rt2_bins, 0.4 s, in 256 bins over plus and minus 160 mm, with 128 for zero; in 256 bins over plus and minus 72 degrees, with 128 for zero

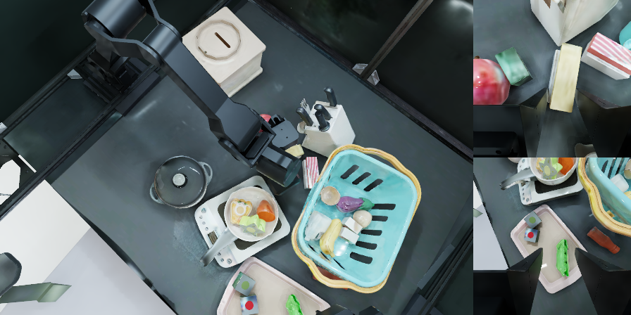R -128 -209 142, 4 45 -89, 86 -46 -19, 42. L 104 35 24, 40 -26 -88, -34 -93 12, 32. Camera -103 -4 735, 19 15 -97, 66 -75 1

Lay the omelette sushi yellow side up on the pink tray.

0 176 149 182 132 149 105 126 128 128 129 128 128 128 255
